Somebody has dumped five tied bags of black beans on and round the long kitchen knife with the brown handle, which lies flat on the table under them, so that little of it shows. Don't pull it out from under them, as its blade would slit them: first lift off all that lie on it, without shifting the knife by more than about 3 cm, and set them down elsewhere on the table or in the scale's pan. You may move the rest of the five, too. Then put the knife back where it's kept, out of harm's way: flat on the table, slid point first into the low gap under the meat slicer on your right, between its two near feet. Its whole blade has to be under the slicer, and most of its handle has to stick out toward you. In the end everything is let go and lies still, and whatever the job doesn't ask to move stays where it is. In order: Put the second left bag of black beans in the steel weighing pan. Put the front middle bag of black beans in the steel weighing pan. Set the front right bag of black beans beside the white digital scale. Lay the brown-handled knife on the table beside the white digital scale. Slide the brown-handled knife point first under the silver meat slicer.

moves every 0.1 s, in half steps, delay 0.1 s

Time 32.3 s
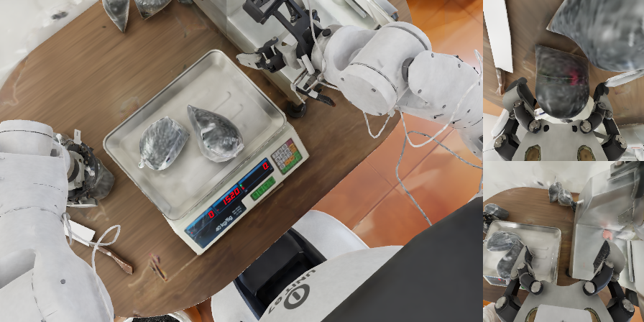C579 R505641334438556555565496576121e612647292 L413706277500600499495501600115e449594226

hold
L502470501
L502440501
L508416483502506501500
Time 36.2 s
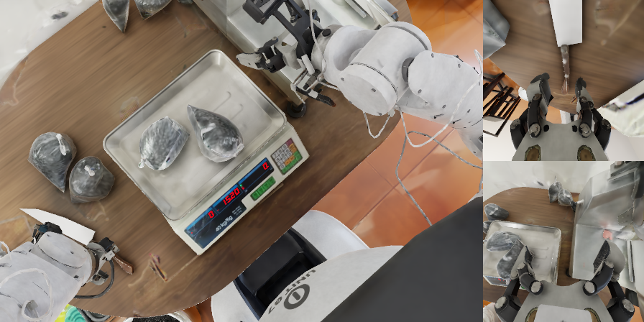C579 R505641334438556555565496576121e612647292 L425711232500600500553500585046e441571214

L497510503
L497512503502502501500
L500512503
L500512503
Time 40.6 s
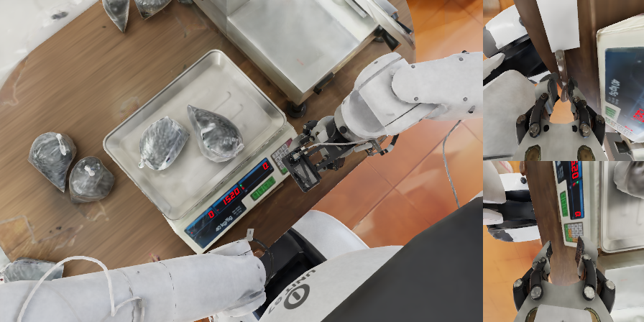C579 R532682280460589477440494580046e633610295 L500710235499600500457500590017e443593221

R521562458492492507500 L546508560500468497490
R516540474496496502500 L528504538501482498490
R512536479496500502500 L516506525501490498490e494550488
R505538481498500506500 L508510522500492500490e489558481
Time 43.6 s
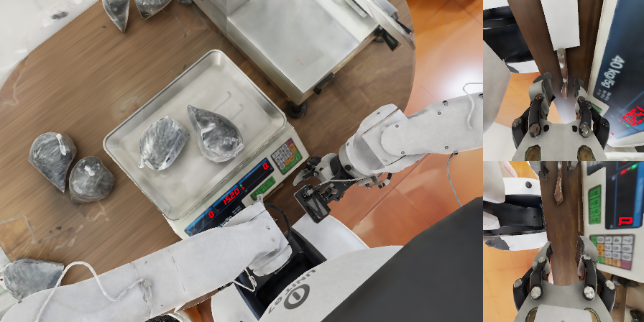C579 R535701269453584473440492579046e634613293 L506709245500600499442500581038e438616212

L465436490501506498500
L469458491e468476472
L461472484502506501500
L448476476500510500500
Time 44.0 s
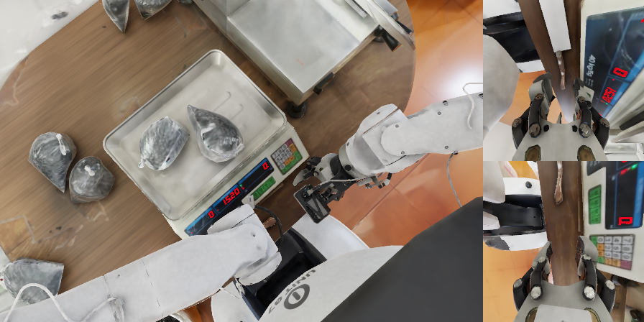C579 R535701269453584473440492579046e634613293 L500700243501600500445500584038e432610207

L434476473500510500500
L434478473502508501500
R481500482 L436478472502508501500
R463502466 L437478470500508500500
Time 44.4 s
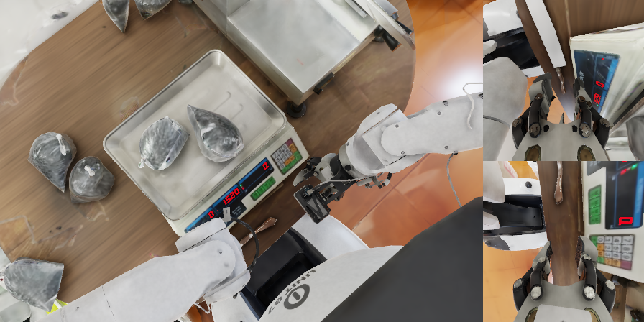C579 R533702267454585473440493580046e633619292 L485695236500600500452500588038e424603194

R451498453 L436478472500508500500
R449498452 L436478472500508500500
R449500452 L436478472500508500500
R449502452 L436478472500508500500
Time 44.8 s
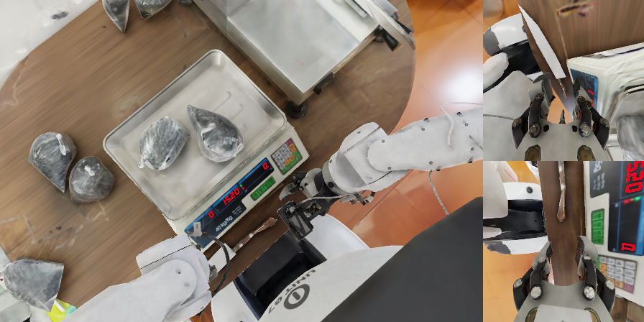C579 R525702259454585473440493580046e629632289 L474691231500600500458500591038e420597181

R453506457 L440480475500508500500
R461508466 L451482478500506500500
R469508475 L461486482500504500500
R483504486 L479492491
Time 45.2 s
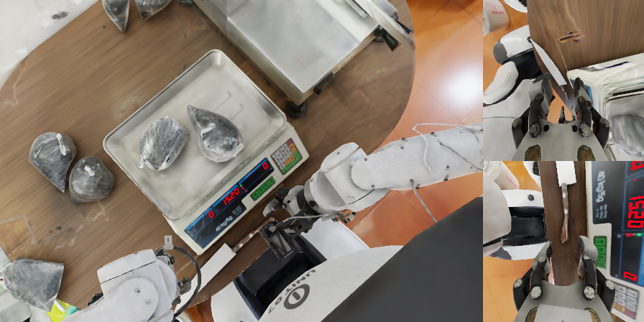C579 R517704251453584472440493579046e623645285 L463688227500600499462501593038e418594169

R485504490 L483494492501502498500
R485508490 L482494491
R484506487 L480494489500502500500
R489504491 L485494493
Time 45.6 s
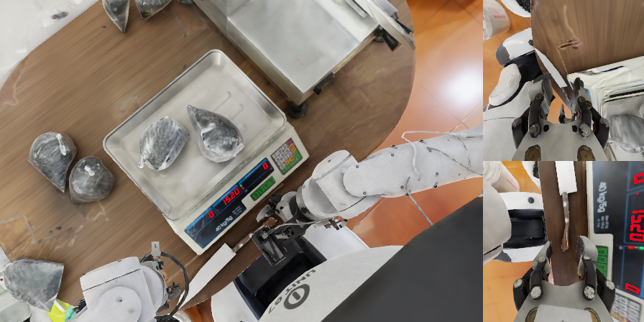C579 R514705249453584472440493579046e620648284 L460687225500600500464500593038e418593164

R489504494 L489494494
R491504495 L489494494500502500500
R491504495 L489496494
R491504495 L489496494
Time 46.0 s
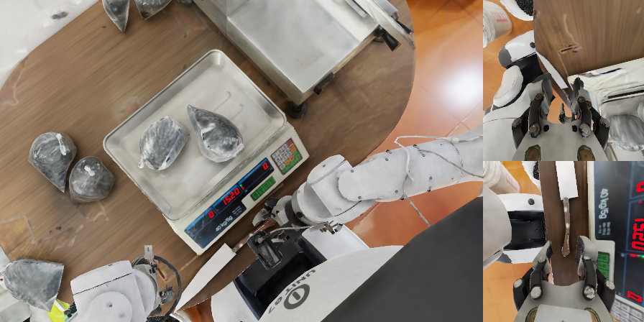C579 R512706247453584472440493579046e618651282 L457686224500600499465500594038e418592161

R493504497 L493496497501502498500
R496502499 L497498497
hold
hold
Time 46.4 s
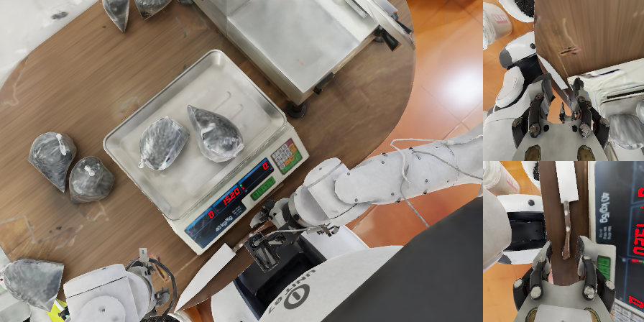C579 R511707246453584472440493579046e617652282 L456685223500600500466500594038e418592159

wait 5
R498504499
R495508496
R494510495
R494510495
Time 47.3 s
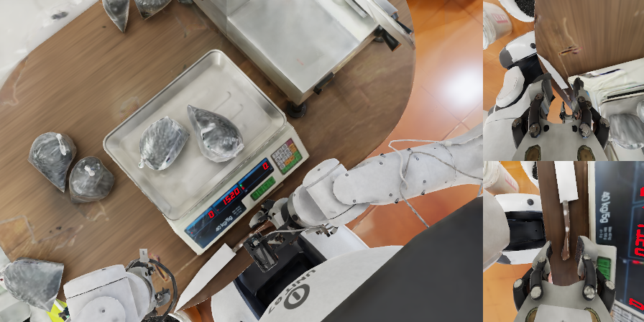C579 R510708246453584473440492580046e616653281 L456685223501600500466500594038e418592159

R493510497499498502500
R494508495
R494508495
R492510494
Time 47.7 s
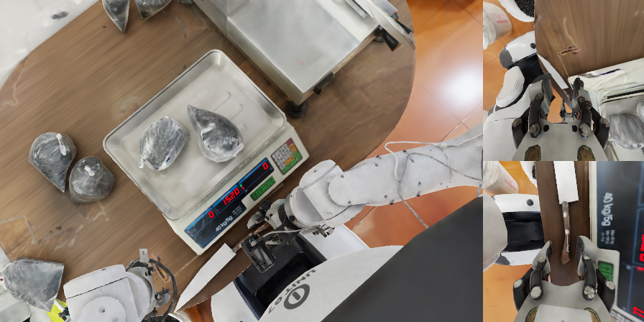C579 R509710246453584472439492579046e615654281 L456685223501600500466500594038e418592159

R492510494
R494510495
R492508494
R494508495
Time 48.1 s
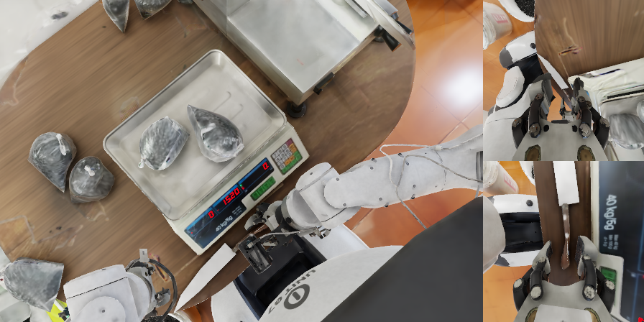C579 R508712245453584472439492579046e614655280 L456685223501600500466500594038e418592159

R497508495
R500508497
R500508497
R501508498
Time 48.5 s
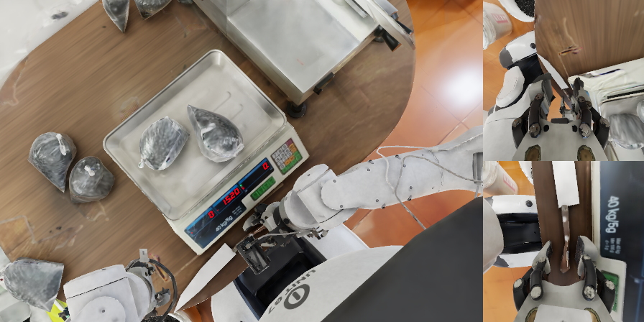C579 R507713245452583472439492579046e613656280 L456685223501600500466500594038e418592159

R500500500
R500500500
hold
hold
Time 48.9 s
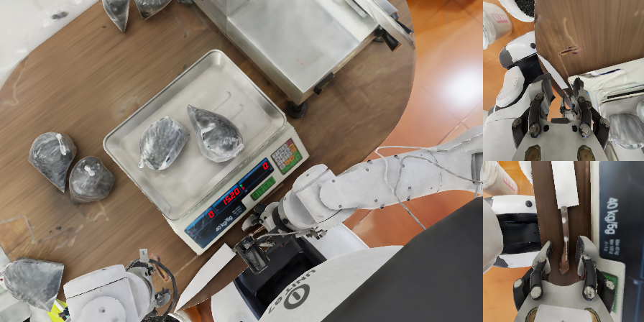C579 R507713245453584472439492579046e613656280 L456685223501600500466500594038e418592159

R501500498499500502460
R501500498499500502460
R503500500500500500467
R503500500500500500483
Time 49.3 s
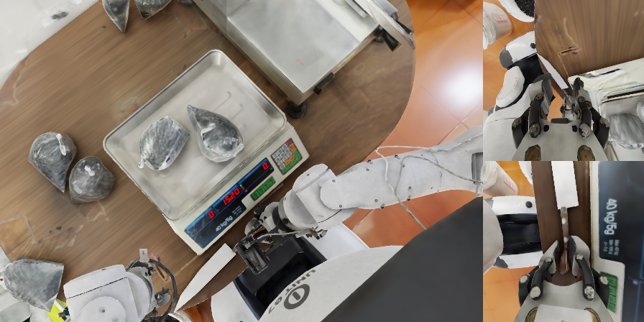C579 R507713245452583472439492579018e614655280 L456685223501600500466500594038e418592159

R501500498500500500483
R500500500500500500483
hold
R514490511
R528478523500498500490
R541480535
R547486543500496503490
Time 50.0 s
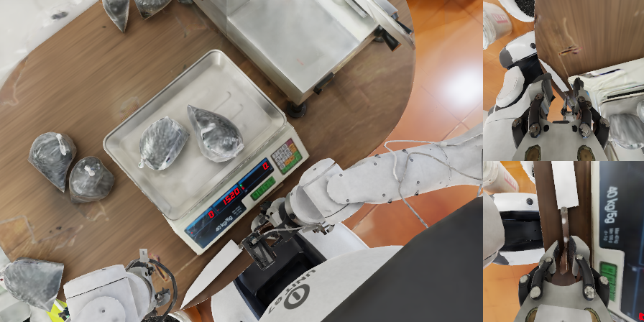C579 R512711249453583472439492579018e618650283 L456685223501600500466500594038e418592159

R555494547
R553494545500496500490
R555494544
R553494545
